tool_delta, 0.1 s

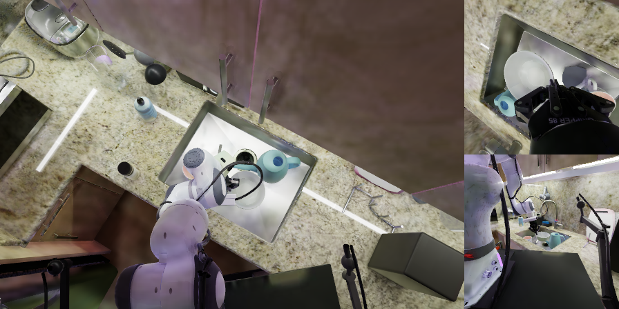R -19 1332 186, 28 95 -13, -96 29 3, 5. Camera 1372, 0 97 23, 100 0 0

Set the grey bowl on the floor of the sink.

R499498593500508528495
